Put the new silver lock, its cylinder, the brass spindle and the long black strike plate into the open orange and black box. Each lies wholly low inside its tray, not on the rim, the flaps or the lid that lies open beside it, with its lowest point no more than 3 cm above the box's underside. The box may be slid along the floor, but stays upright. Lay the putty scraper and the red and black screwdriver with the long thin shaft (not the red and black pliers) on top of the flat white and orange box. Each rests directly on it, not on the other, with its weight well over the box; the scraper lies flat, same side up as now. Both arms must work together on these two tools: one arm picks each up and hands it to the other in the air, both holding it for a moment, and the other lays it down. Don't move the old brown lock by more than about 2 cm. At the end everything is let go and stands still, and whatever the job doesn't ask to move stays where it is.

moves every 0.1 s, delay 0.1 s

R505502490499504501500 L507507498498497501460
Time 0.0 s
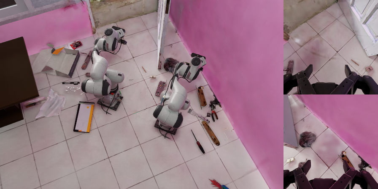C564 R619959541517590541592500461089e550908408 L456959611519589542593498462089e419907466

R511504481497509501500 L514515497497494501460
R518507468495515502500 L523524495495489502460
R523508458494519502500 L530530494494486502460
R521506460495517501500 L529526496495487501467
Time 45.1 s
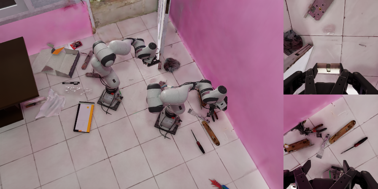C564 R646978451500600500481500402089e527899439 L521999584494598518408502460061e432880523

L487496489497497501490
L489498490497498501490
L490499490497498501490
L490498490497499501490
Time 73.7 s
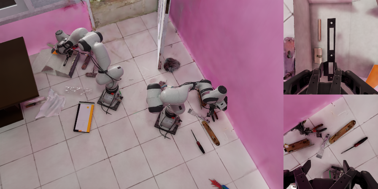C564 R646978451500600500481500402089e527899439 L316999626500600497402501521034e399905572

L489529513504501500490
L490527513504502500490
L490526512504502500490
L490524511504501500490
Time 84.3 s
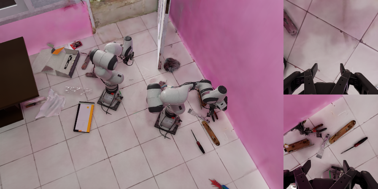C564 R646978451500600500481500402089e527899439 L472999596498600498563503578066e433881511

L524496496502508498500
L521496497502507498500
L516496500502505498500
L515496501502504498500
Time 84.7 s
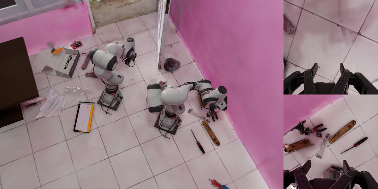C564 R646978451500600500481500402089e527899439 L478999592498600498569502572066e433881510

L514496501502504498500
L515496501502505498500
L516496500502505498500
L516496500502505498500
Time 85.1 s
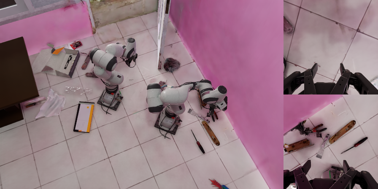C564 R646978451500600500481500402089e527899439 L480999591498600498572502570066e433881510

L514496502502503498500
L512496503502502498500
L510496505
L509496505
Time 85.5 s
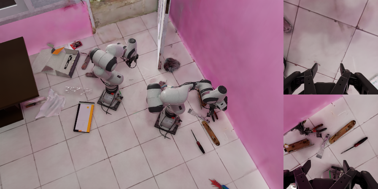C564 R646978451500600500481500402089e527899439 L482999590498600498573502568066e433881510

L509496505
L509496505
L507497505
L505497504
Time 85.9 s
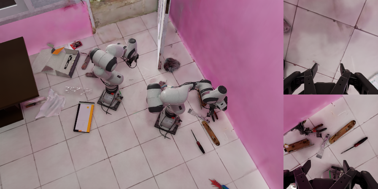C564 R646978451500600500481500402089e527899439 L483999590500600499574501568066e433881510

L503498503
L502499502
L501499502
hold
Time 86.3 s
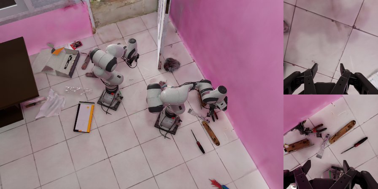C564 R646978451500600500481500402089e527899439 L484999591500600500574500567066e433881510

hold
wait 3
L503501499499502501500e501499504
L513501497499506500500e502498510
L530502493499511500500e503497519
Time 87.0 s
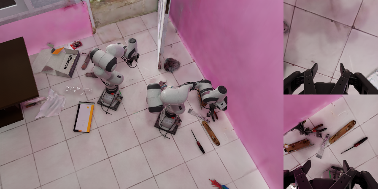C564 R646978451500600500481500402089e527899439 L485999591501600500575499566066e433881510

L549504487499518500500e506496529
L566507480498524499500e511495539
L578511473498529499500e519496547
L585516466498533500500e529498551
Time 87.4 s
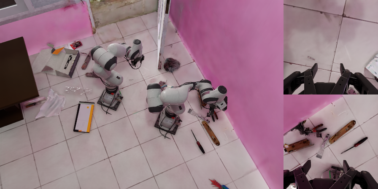C564 R646978451500600500481500402089e527899439 L498999586502600500585499552066e434881515

L588521457499536501500e540500551
L588525449500538502500e550504546
L585529442501538502500e557508538
L578532438501537502500e562511527
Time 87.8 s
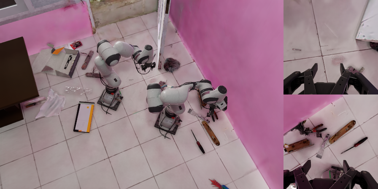C564 R646978451500600500481500402089e527899439 L524999569503600497598498519066e442880525

L569533437502535502500e562514517
L559532439503532502500e558515508
L548529445503528502500e552515501
L536525458504522501500e542514496
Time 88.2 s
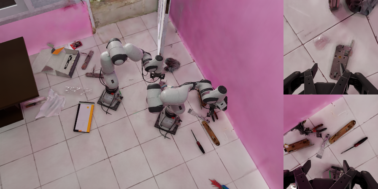C564 R646978451500600500481500402089e527899439 L544999547501600497599499484066e457883530

L524519477504516501500e530511496
L513512495504509501500e519507498
L506507506503505500500
L503504511503503500500
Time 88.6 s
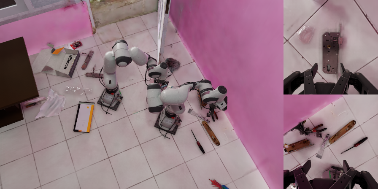C564 R646978451500600500481500402089e527899439 L551999535500600498595500470066e466886528

L501502510503502500500
L500502508503502500500
L500502507503502500500
L500502505
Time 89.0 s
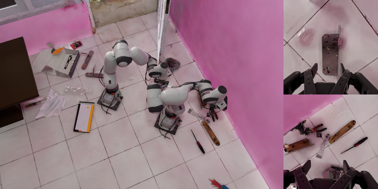C564 R646978451500600500481500402089e527899439 L551999537500600499595500468066e466886528

L500502503
L500502501
hold
hold
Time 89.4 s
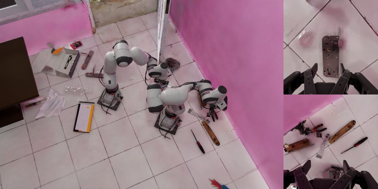C564 R646978451500600500481500402089e527899439 L551999538500600500594500466066e467886528

hold
hold
hold
hold
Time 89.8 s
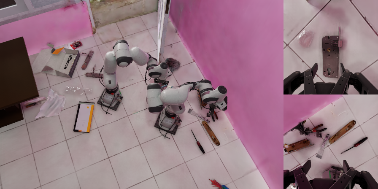C564 R646978451500600500481500402089e527899439 L551999538500600500594500467066e467886528

L502508500499499500523
L504517500499500500523
L505529500499500500520
L505536499499500500511
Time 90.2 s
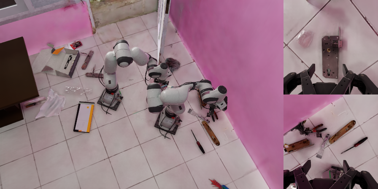C564 R646978451500600500481500402089e527899439 L552999538500600500595500467083e469887529

L505536499
L504532499
L504526499
L503520499
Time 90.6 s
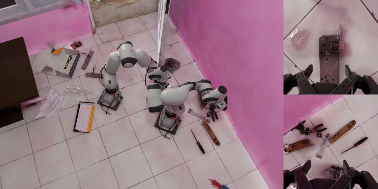C564 R646978451500600500481500402089e527899439 L552999538500600500595500467089e476891529

L503516499
L502513499
L502511499
L501511499
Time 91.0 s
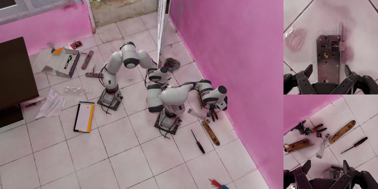C564 R646978451500600500481500402089e527899439 L552999538500600500595500467089e480894530

L501511499
L501509499
L501507499
L502504499
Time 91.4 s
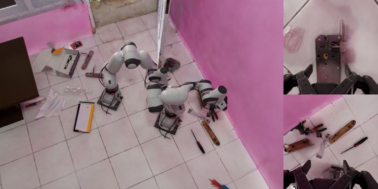C564 R646978451500600500481500402089e527899439 L552999538500600500595500467089e482895530

L502502499
L501500499
L501500499
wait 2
R500500500500500500463 L500500499499500500460
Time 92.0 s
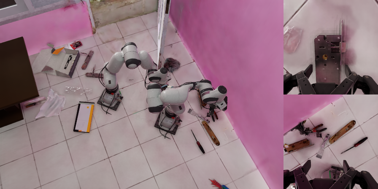C564 R646978451500600500481500402089e527899439 L552999538500600500595500467089e483896530

R500500500500500500463 L500500499499500500460
R500500500500500500466 L500500499500500500460
R500500500500500500476 L500500499500500500460
R500499500500500500486 L500500499500501500460
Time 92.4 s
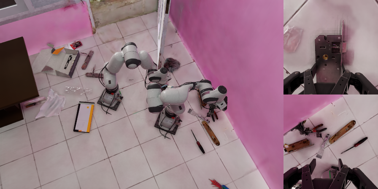C564 R646978451500600500481500402061e527899439 L552999538500600500595500468068e483896530

L500500499500501500460
R503506495501503500500 L500496499500501500460
R506512489501507501500 L500493499
R510522480501512502500 L500483499
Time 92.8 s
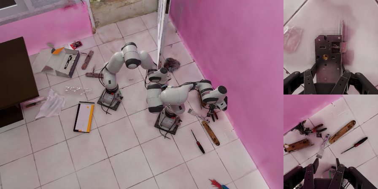C564 R646978450500600500480500402052e528898439 L553999538500600500595500468068e483896530

R514530473500516503500 L500472499
R514533470500517504500 L500457499
R513533470500516504500 L499444499
R511530472500515504500 L498436499
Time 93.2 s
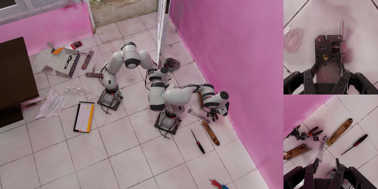C564 R650986444498600502467501405052e533894441 L553999538500600500595500467068e481894530

R510527472500515503500 L492432502
R509525471500515503500 L486433505
R509525470500515503500 L480435508
R507518477499511502500 L480450508
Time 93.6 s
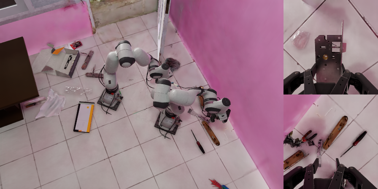C564 R652994437496600504454501411052e541890443 L554999538500600500594500467068e471888529

R505518476499511502500 L470458515
R504519475500511502500 L462465521500499501490
R503522471500513502500 L455467527
R502517477500510502500 L461472522
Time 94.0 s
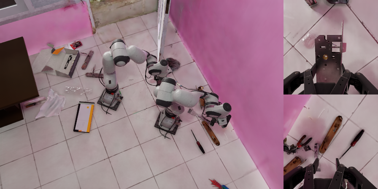C564 R653999430494600504445501416052e547887445 L549999542500600500594500467068e460884528

R501517476501510502500 L460475523
R501518476501511502500 L457480523
R501521473502512502500 L453483527500499500490
R501517479502510502500 L459484522
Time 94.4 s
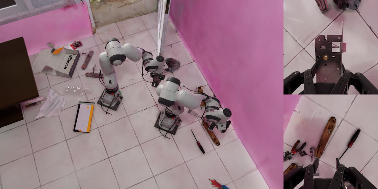C564 R652999422493600505438500422052e553885445 L541999549499600499595500468068e452882529

R500517479502510502500 L458485524
R499517478502510502500 L458485524
R498520475502511501500 L454486528
R499516480502508501500 L461486523
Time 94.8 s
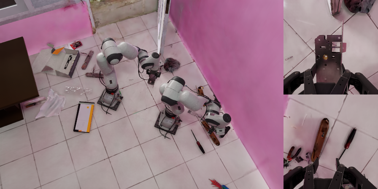C564 R651999415492599507430499429052e559883446 L531999556499600498595500469068e445881529

R498516479502508501500 L459487524502500499490
R497517478502508501500 L458487525
R496519474503508501500 L454487528
R497516480502506501500 L462488523
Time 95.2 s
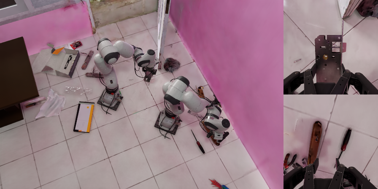C564 R649999408492599508423499436052e566882446 L521999563499600498595500470068e439880529

R497516478502506501500 L461488524
R497516478502506501500 L460488524
R496518475502507501500 L456489527502500499490
R496515479502505501500 L463489522
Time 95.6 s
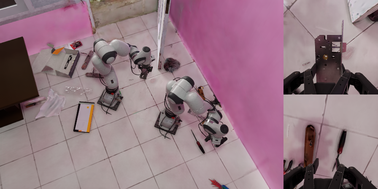C564 R647999402492599511419500442052e574882447 L512999571499600498595500470068e433880529

R494517474501506501500 L463489520
R494518473501506501500 L466489518
R493519472501507501500 L467489518
R494514477500504502500 L474490513
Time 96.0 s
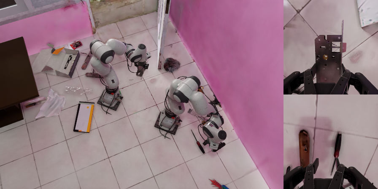C564 R644999395494599514414502448052e584882449 L503999578500600498596499471068e428880528

R495513479499503503500 L480490509
R495511481499503502500 L484490505
R495510483500503501500 L486490504
R496509486501503500500 L487491504
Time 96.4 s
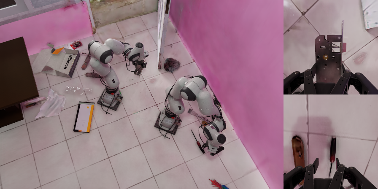C564 R642999389492599514412499452052e596884453 L499999581501600498596499471068e426881527

R497508489502503500500 L487491504
R499507491502503499500 L488491503
R499506493502502499500 L488491503
R500506494 L488491503
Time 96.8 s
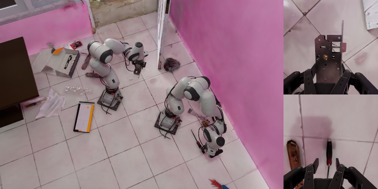C564 R640999385492599514411498455052e602886453 L498999582501600498596499471068e425881527

R500505495502502499500 L488491503
R502504497 L489491502
R503502499 L490491501
R504501501 L491491501
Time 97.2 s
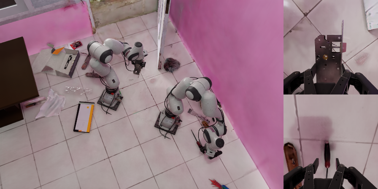C564 R639999383491599513410498457052e605888453 L497999582501600498596499471068e424881527

R504500502503500499500 L491491501
R504500503503500498500 L493491501
R504500503503500498500 L496492500
R502500504503500499500 L498495499
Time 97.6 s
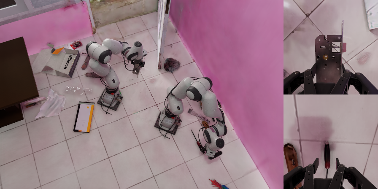C564 R640999383492599513410498457052e606888453 L495999583500600499595500469068e422881526

R501499503 L500498499
R501499502
L501502500
L501502501
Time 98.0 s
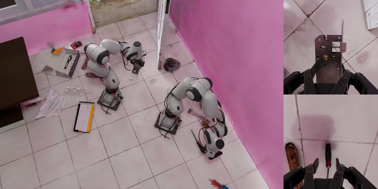C564 R640999383492598516410500457052e606888453 L495999582501600500595499469068e419882524

L501502501
L502502501
L502502501
L501502503e506499503
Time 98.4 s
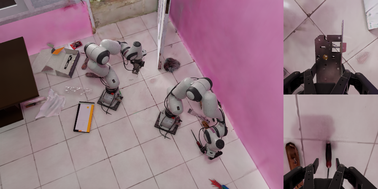C564 R640999384492598516410500457052e606888453 L494999582501600500595499470068e419882524

L499501508e508499503
L495500517500499501490e510498504
L489498528e513498505
L482497540499499500490e516497507
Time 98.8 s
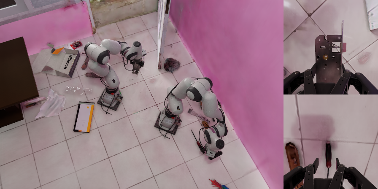C564 R640999384492598516410500457052e606888453 L493999583500600499596500472068e420881525

L474497550498500500490e520497510
L466498558497500499490e522497514
L458499563496500499490e524497518
L449499565495500498490e525498522
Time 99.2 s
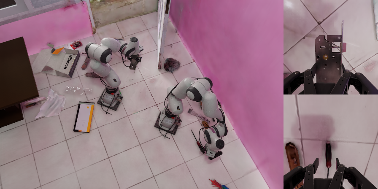C564 R640999384492598516410500457052e606888453 L485999597500600500597500474068e423881526

L439500567495499498490e526499526
L428500568495499497490e524500530
L417501567496499497490e522502534
L406502563497500497490e519503538
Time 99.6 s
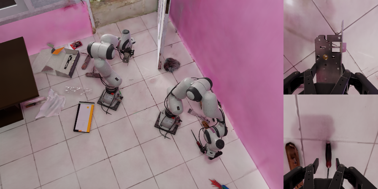C564 R640999384492598516410500457052e606888453 L466999616502600497597498478068e428880531

L396503557497500497490e515505540
L387504550498500497490e510507543
L378504541499500497490e505509545
L372504531499501497490e500511546
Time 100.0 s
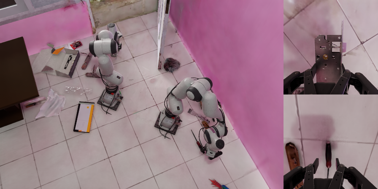C564 R640999384492598516410500457052e606888453 L439999631503600496598496480068e431881538

L367504519500501498490e495513545
L365504508e489514544
L366504497501502498490e484516543
L369505486501503498490e479517540
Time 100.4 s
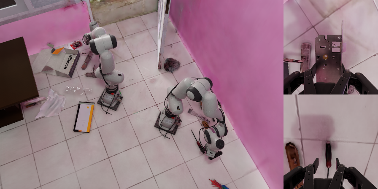C564 R640999384492598516410500457052e606888453 L393999637503600498598496483068e429884549

L375505477501503499490e476518537
L382504469501504500490e473519534
L390504464501504500490e472519530
L400503460501504500490e471519526
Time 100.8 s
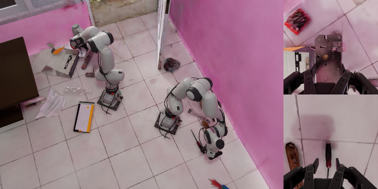C564 R640999384492598516410500457052e606888453 L354999629502600499598498483068e422888557

L410503459501505500490e471519522
L421503460501505500490e473518519
L434503464501505500490e475517516
L447503470501504499490e478515514
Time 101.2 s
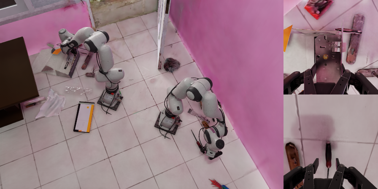C564 R640999384492598516410500457052e606888453 L328999616500600499598500481068e415891561

L460503478501504499490e483513511
L473502487501504499490e487510510
L485502496502503498490e492508508
L493502502502503498490
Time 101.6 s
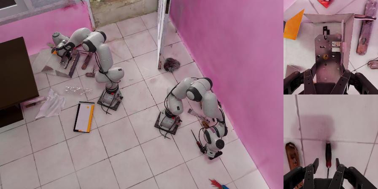C564 R640999384492598516410500457052e606888453 L314999606498600498598501480068e410894563

L496502504502503498490
L497501504502503498490
L497501504502503498490
L498501504502502498490
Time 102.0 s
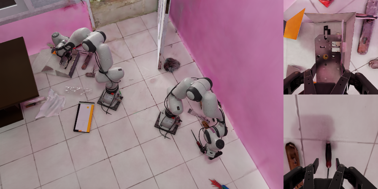C564 R640999384492598516410500457052e606888453 L313999606498600498598501479068e410894564

L497501502
L497501500
L498501499
hold
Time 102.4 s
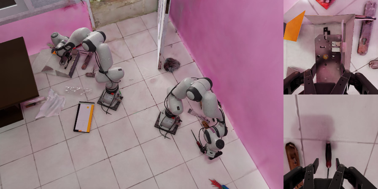C564 R640999384492598516410500457052e606888453 L313999607500600500597500478068e409895565

hold
hold
hold
R500506501 L493506505
R500511502 L485512510
